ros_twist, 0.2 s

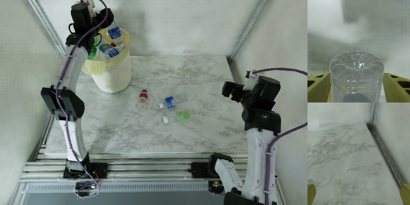R 279 -380 307, 83 -21 -51, -25 -97 -1, 93. L 631 214 401, 97 -22 -14, -13 -88 46, 57. Camera -110 -9 851, 51 -1 -86, -1 -100 1

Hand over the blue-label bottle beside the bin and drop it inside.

right_twist: {linear: {x: -0.019, y: -0.054, z: -0.017}, angular: {x: 0.02, y: 0.01, z: -0.21}}
right_gripper: {position: 0.093}
left_twist: {linear: {x: -0.002, y: -0.015, z: -0.001}, angular: {x: -0.02, y: 0.03, z: -0.04}}
left_gripper: {position: 0.017}
